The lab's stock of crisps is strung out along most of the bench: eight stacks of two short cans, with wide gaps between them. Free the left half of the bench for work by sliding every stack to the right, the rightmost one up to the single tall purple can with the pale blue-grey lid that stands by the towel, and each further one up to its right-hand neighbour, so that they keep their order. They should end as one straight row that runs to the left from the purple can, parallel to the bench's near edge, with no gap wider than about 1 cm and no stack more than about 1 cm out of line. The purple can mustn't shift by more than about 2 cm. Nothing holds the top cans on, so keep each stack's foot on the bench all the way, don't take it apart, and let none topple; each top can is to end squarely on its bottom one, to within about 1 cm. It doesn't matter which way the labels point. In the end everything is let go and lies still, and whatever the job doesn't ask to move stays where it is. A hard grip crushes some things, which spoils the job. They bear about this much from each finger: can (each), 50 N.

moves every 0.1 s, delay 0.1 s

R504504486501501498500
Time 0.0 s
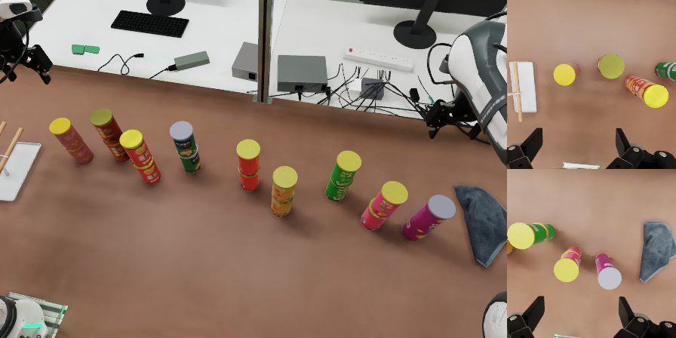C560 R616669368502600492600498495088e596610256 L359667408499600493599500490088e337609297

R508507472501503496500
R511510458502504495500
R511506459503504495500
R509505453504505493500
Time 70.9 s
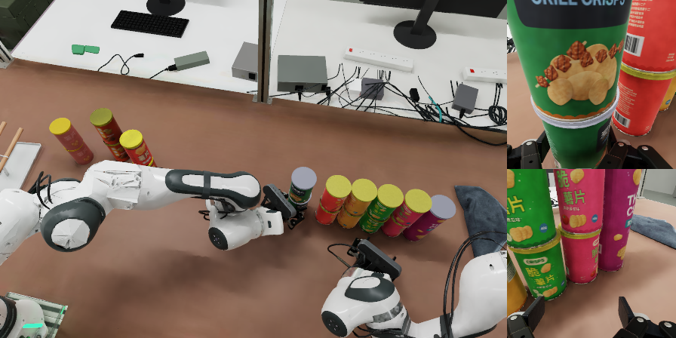C560 R600761332559547566574500433088e650651270 L540767372570547553560501420067e397682326

L512499489
L510500492
L507501495
L504500497
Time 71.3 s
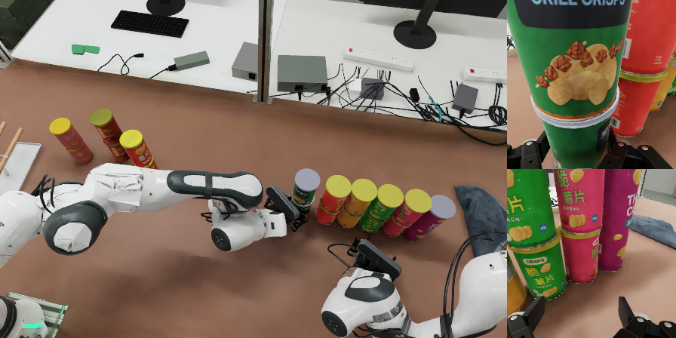C560 R600761332559547566574500433088e650651270 L543767370571548552559500419067e398683325

L503499499
L505499498
L507499497
L506499496
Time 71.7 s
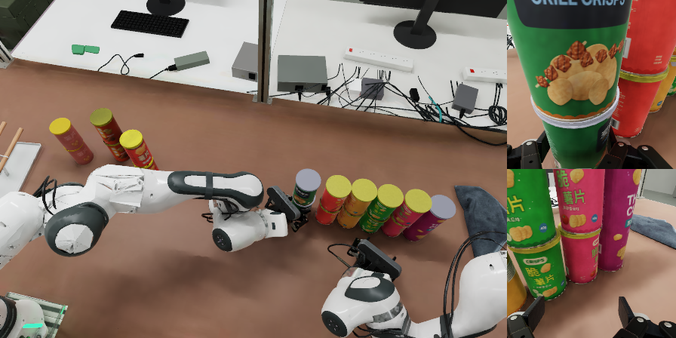C560 R600761332559547566574500433088e650651270 L543767370571548552559500420067e399684324

L505500496
L504500497
L503499498
L504500497
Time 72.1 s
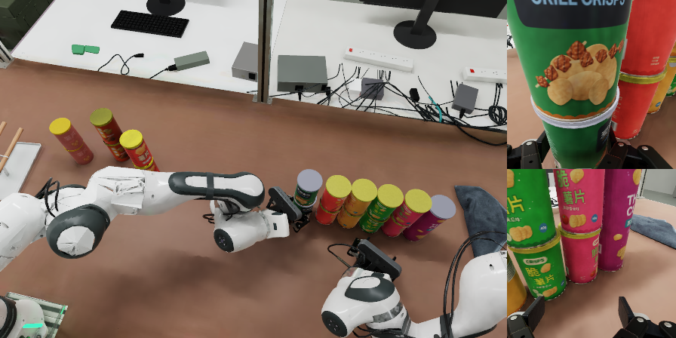C560 R600761332559547566574500433088e650651270 L544767369571548552559500420067e399686323

L507501497
L506501497
L505501497
L503501498
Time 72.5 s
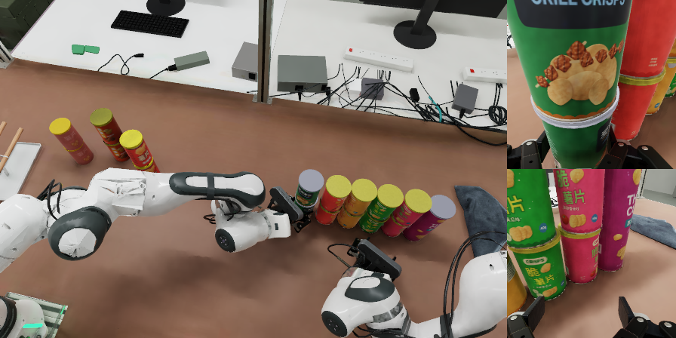C560 R600761332559547566574500433088e650651270 L545767369571548552559500419067e400687323

L502501498
L501501498
L501501498
L501501498
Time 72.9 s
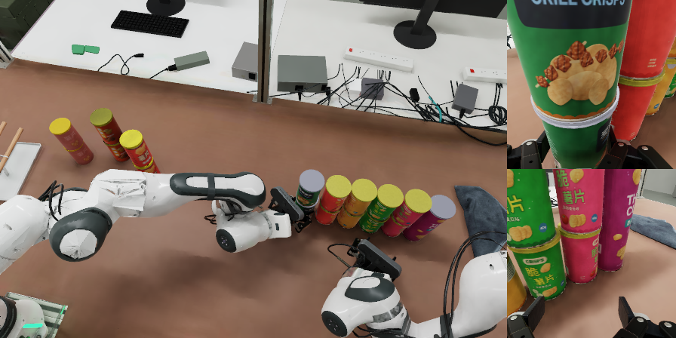C560 R600761332559547566574500433088e650651270 L546767369571548552559500419067e400687322

L500501498
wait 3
L500501499500501500522
L500501499500501500522
L500501499500500500522
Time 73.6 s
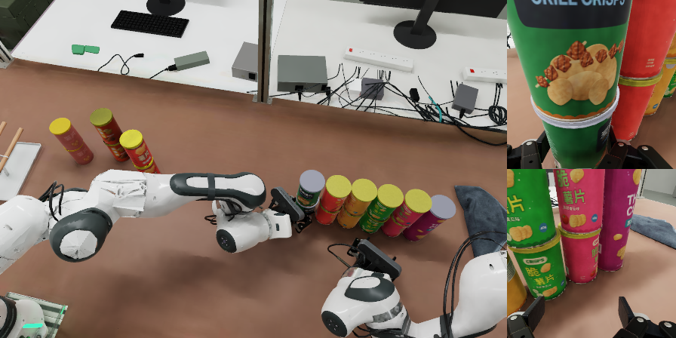C560 R600761332559547566574500433088e650651270 L546767369571548551559499419070e400688322

L499500500500500500515
hold
L499499502
L499499502
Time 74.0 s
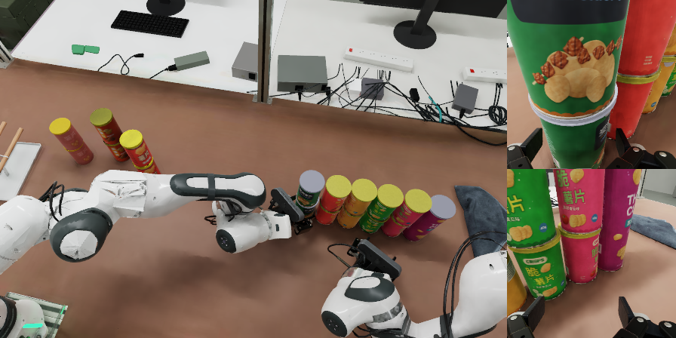C560 R600761332559547566574500433088e650651270 L546767368571548551559499419088e400687322

L499499502
L499499502
L499499502
L499499502
L499499502
L490497495501500500500
L480495489502500500500
L459492479
L440487471
L423483470
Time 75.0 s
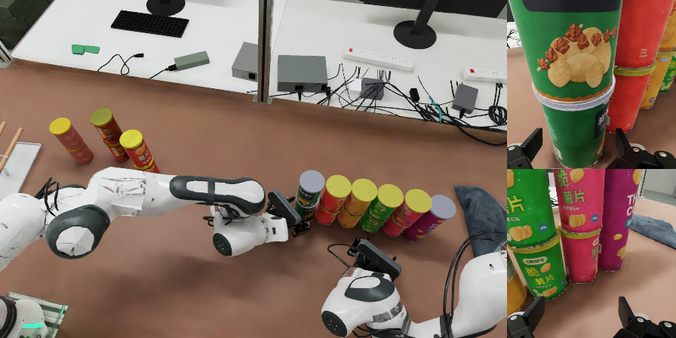C560 R600761332559547566574500433088e650651270 L543768366572547551558500419088e398682324

L410480473
L401481480500498501500
L397483485500496501500
L396485491500492501500
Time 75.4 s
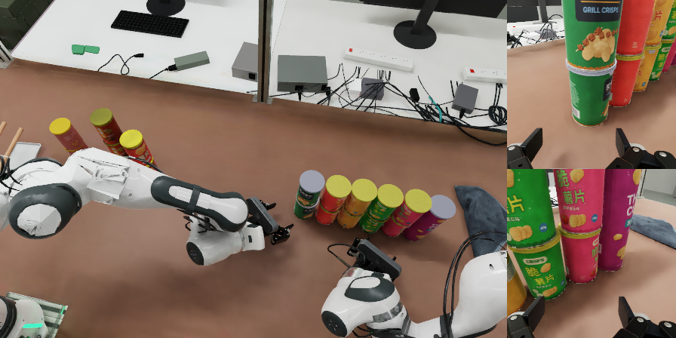C560 R600761332559547566574500433088e650651270 L525764359572547551558499419088e390662328

L398486495501489501500
L401486500501486500500
L403485503501484499500
L404485508501481499500
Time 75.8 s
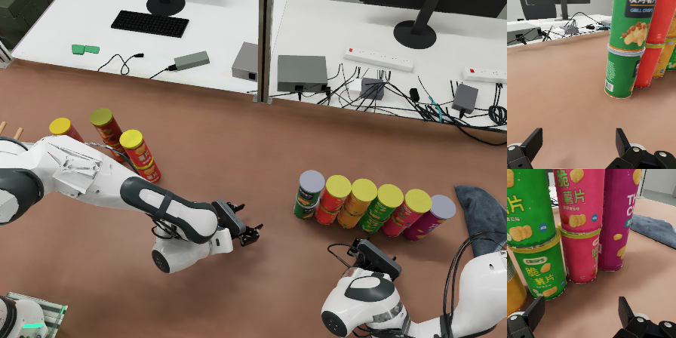C560 R600761332559547566574500433088e650651270 L500763358566548558566500425088e380645328

L404486513501479500500
L405486516501477500500
L406485519501477499500e468462482
L407485520501476499500e468466484
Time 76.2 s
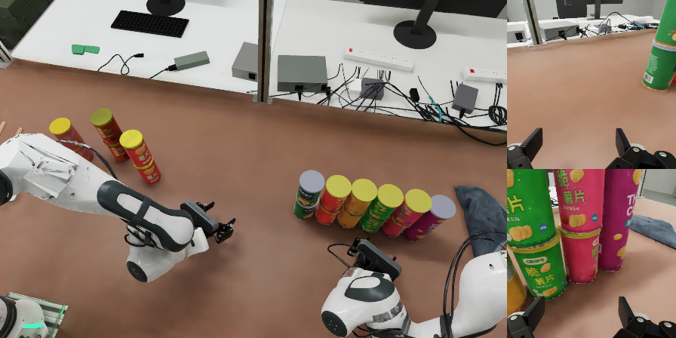C560 R600761332559547566574500433088e650651270 L476762362554548569579501438088e372635324

L406486522501476499500
L406488523501477499500
L408488523501478498500
L409488522502479498500
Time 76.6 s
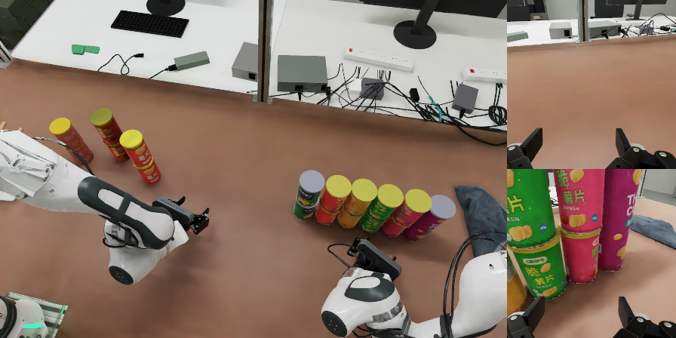C560 R600761332559547566574500433088e650651270 L453761369537549579590501457088e365628323

L410487522502480498500e471475482
L410487522502483499500e468475482
L409487522502485499500
L416488519502489499500
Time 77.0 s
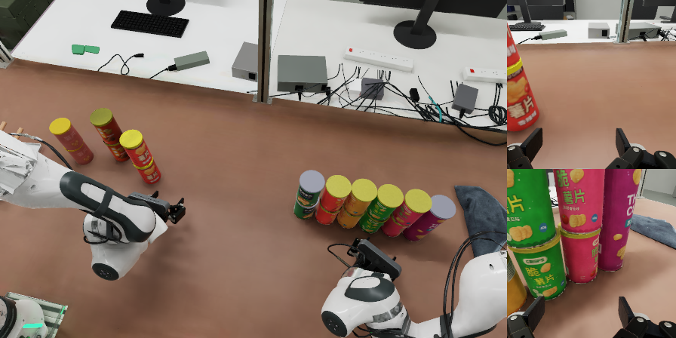C560 R600761332559547566574500433088e650651270 L430761376523549584596501473088e358624321

L426487514502493498500
L443487508502497498500
L454488504502499498500e478484482
L469488501e484487485
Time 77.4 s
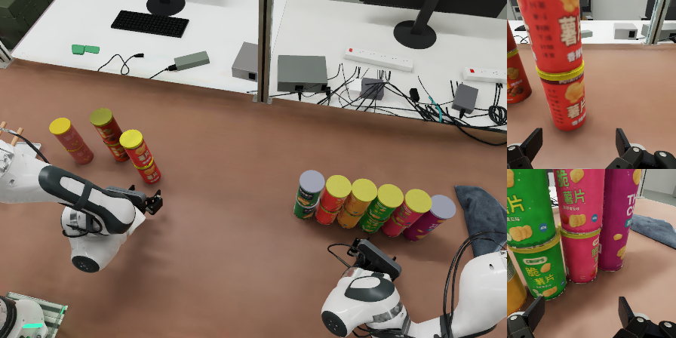C560 R600761332559547566574500433088e650651270 L411761382517548586598502480088e350621319

L479490498
L486491497
L491491496
L492491496
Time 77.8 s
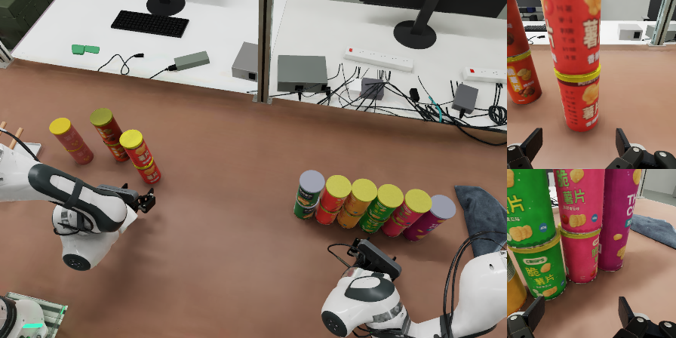C560 R600761332559547566574500433088e650651270 L407760383516548586598502481088e347619319

L491491496
L491492497
L493493498
L496495500
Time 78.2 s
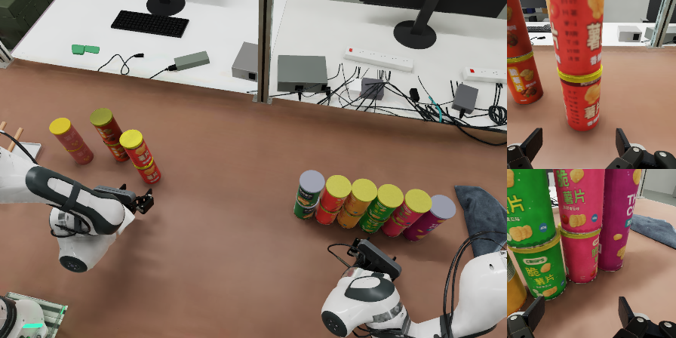C560 R600761332559547566574500433088e650651270 L405759382517547586598501480088e347618317

L499497501
L501500501
L502502500
L501503500
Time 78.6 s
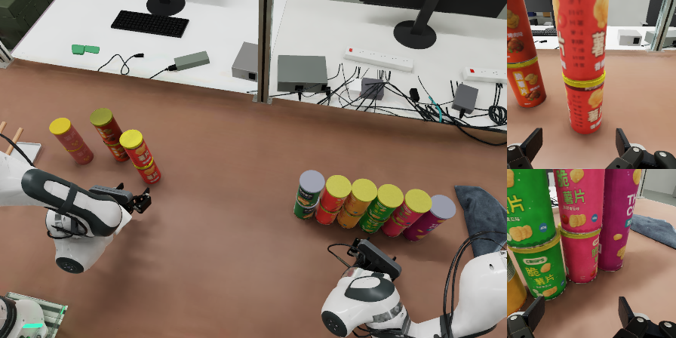C560 R600761332559547566574500433088e650651270 L404757382517546587598501480088e347617315

L501503500
L501503501
L502503501
L502502501
L502502501
L502502501
L506504515
L509506530
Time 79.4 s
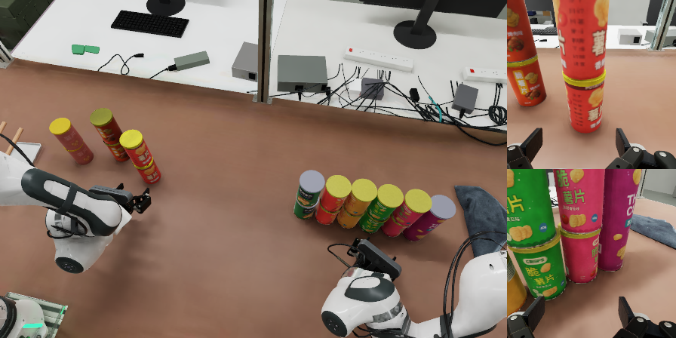C560 R600761332559547566574500433088e650651270 L404757382517546587598500480088e347617315

L510509535
L508517539e485525542
L507523536498499502500e483530547
L506526532497499502500
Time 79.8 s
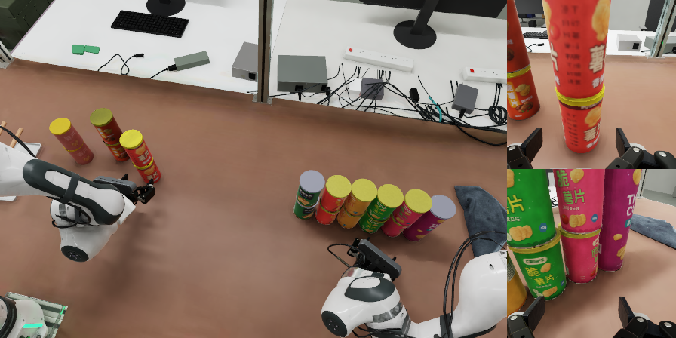C560 R600761332559547566574500433088e650651270 L407756391519545588598498480088e345619319

L506526527498499502500
L507521520
L507517514e488522528
L505513510500501503500e488520523
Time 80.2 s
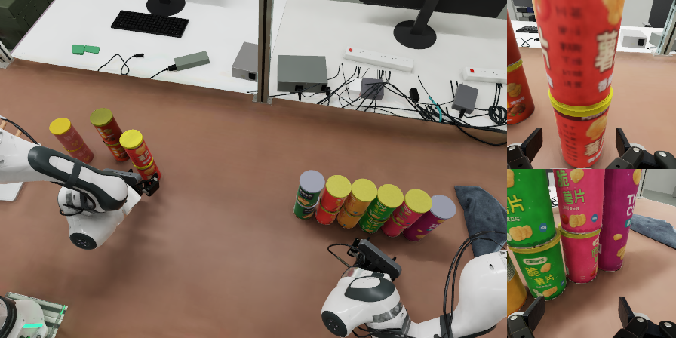C560 R600761332559547566574500433088e650651270 L408761398518547587598497481088e341625328

L503511508500500503500
L501510507500500503500
L501508505501500503500
L502506503501500503500
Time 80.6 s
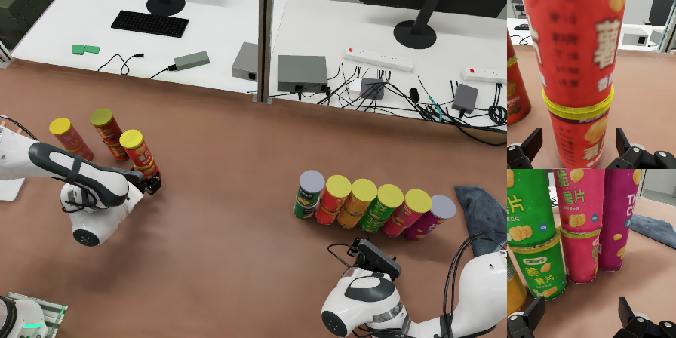C560 R600761332559547566574500433088e650651270 L409763400518547586598497481088e339628331

L502505502501500503500
L502505502501500503500e495509510
L501507504501500503500e493512513
L501509505
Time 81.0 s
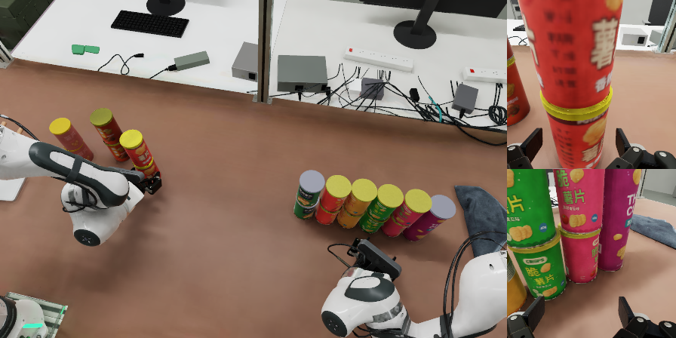C560 R600761332559547566574500433088e650651270 L409763400518547586598498481088e338629332

L500509505
L500507504
L501504502
L501502501
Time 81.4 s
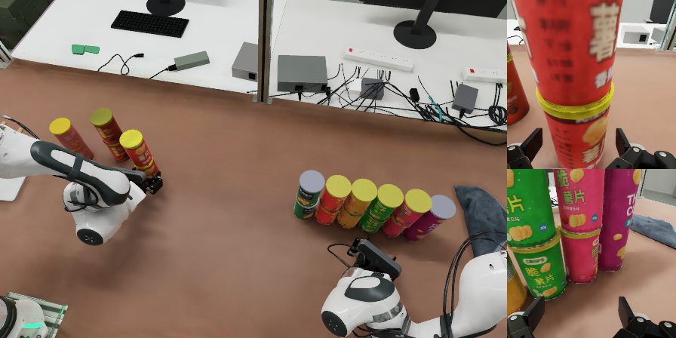C560 R600761332559547566574500433088e650651270 L409765401517547586598499481088e337631335

L501503502
L501505504
L501505503
L500505502e495507507
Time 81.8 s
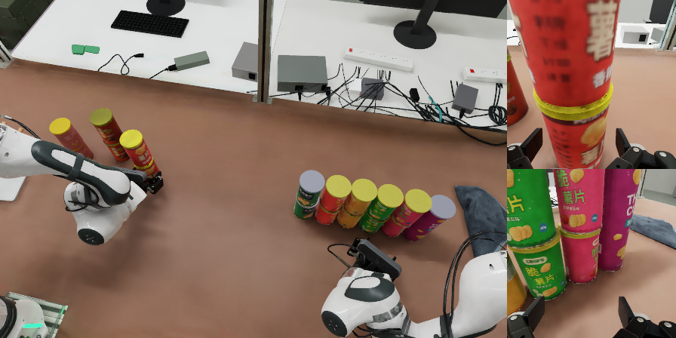C560 R600761332559547566574500433088e650651270 L410765402517547587598499481088e337632335

L499504502e495505505
L499503501
L499504502
L500505504
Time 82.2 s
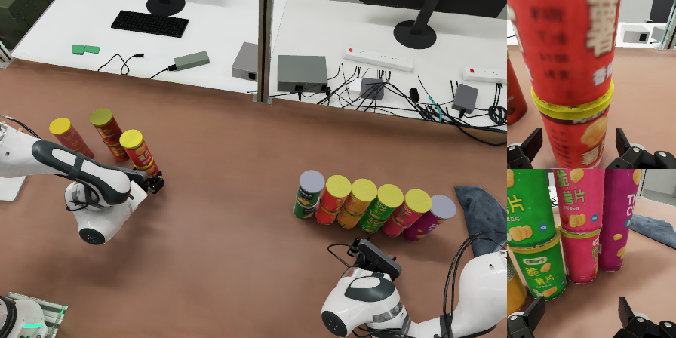C560 R600761332559547566574500433088e650651270 L409766402517547587598499481088e336633337

L501504503
L500504502
L499503501
L499502501
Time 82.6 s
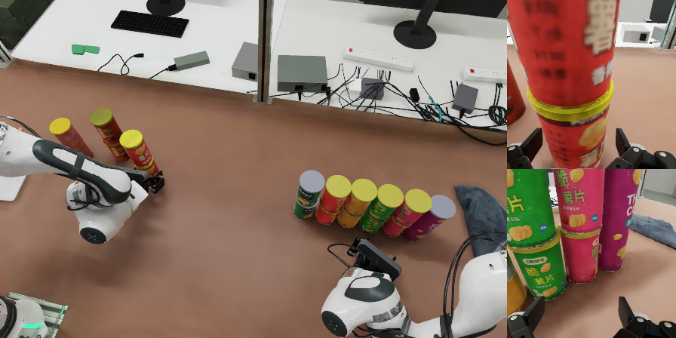C560 R600761332559547566574500433088e650651270 L410766403517547587598499481088e336634337

L498502501
L498502500
L498502500
L499502500
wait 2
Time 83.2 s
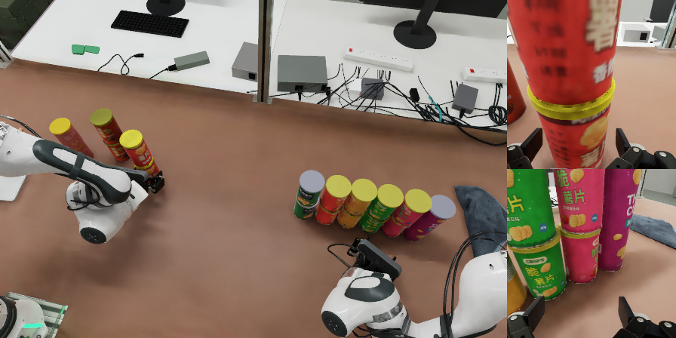C560 R600761332559547566574500433088e650651270 L410767403517547586598499481088e335634338

hold
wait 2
L500499500500500500460
L500500500500500500460
L500500500500500500460
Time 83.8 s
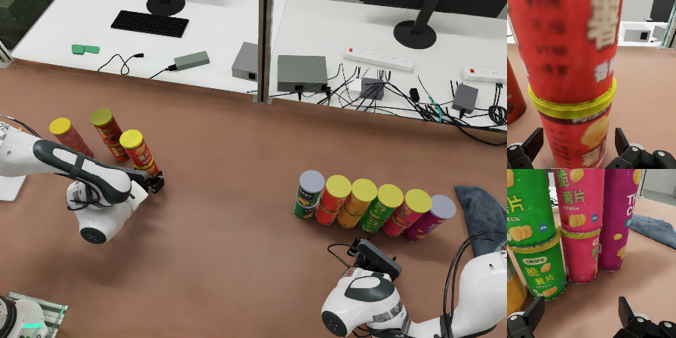C560 R600761332559547566574500433088e650651270 L409767403517547586598500481078e335634338

L500500500500500500460
L511500497500502500460
L521499494500504500460
L541500488500507500460
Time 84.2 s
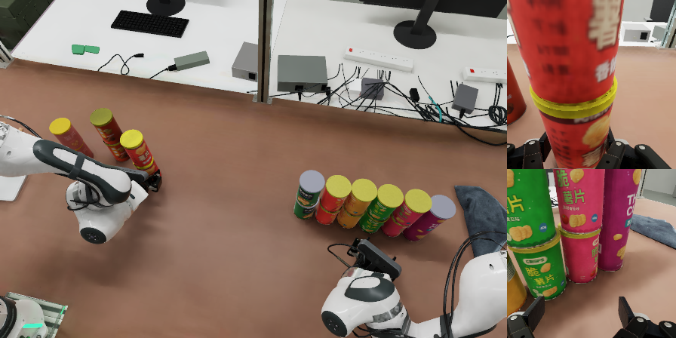C560 R600761332559547566574500433088e650651270 L410767403517547586598500481063e336635338

L559501483500510500490e515514510
L571501479500512499490e520517512
L574502479499513499490
L573502480499513499490
